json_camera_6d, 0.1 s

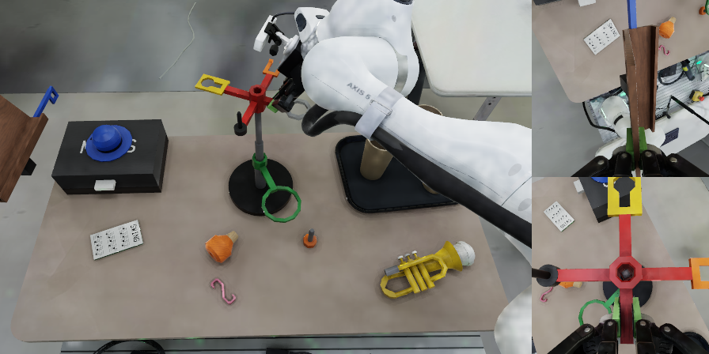R 21 -153 829, -46 32 83, 36 -78 51, 15. L -511 -83 665, 40 72 57, 89 -17 -42, 6. Camera 982, -1 -54 -84
{"right": {"position": [0.021, -0.153, 0.829], "rotation": [-0.811, -0.531, -0.246, 0.361, -0.784, 0.505], "gripper": 0.015}, "left": {"position": [-0.511, -0.083, 0.665], "rotation": [0.202, -0.675, 0.709, 0.892, -0.171, -0.417], "gripper": 0.006}}

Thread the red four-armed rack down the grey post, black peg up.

{"right": {"position": [0.020, -0.149, 0.835], "rotation": [-0.809, -0.532, -0.249, 0.362, -0.785, 0.502], "gripper": 0.000}, "left": {"position": [-0.511, -0.083, 0.665], "rotation": [0.202, -0.675, 0.710, 0.892, -0.172, -0.417], "gripper": 0.000}}
